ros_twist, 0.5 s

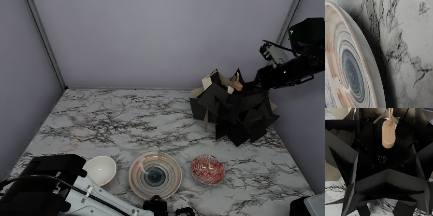R 350 -338 310, 64 14 -75, 24 -97 2, 56. L 81 9 29, 82 -3 -57, -58 -2 -82, 28. Camera -184 -2 647, 76 -1 -65, 0 -100 1

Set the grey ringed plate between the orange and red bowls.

right_twist: {linear: {x: 0.000, y: 0.000, z: 0.000}, angular: {x: 0.00, y: 0.00, z: 0.00}}
right_gripper: {position: 0.057}
left_twist: {linear: {x: -0.015, y: 0.020, z: 0.118}, angular: {x: -0.33, y: 0.23, z: -0.03}}
left_gripper: {position: 0.028}
